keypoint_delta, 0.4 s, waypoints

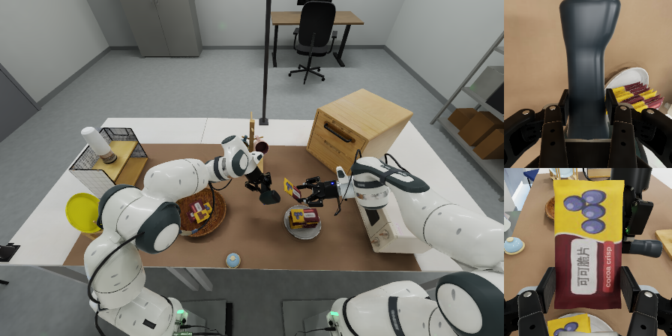R 198 754 496, -91 41 12, 13 1 99, 66. L 59 855 585, 47 87 -15, 88 -46 10, 43. Camera 964, -1 76 65, 100 1 0

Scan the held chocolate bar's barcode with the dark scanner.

R500500500505500539495499461 L510525486402550512468500521
